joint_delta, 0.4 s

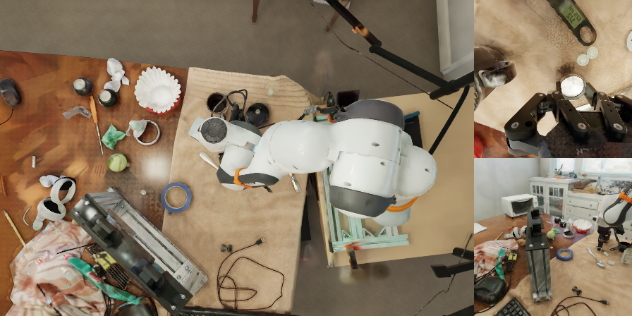R joints -9 17 -10 -141 6 158 -34, 456 -161 28, 1 0 -100, -17 99 0, 44. Camera 401 -13 1252, 0 -8 -100, -100 9 -1

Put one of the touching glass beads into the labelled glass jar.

R497533504528505498497460
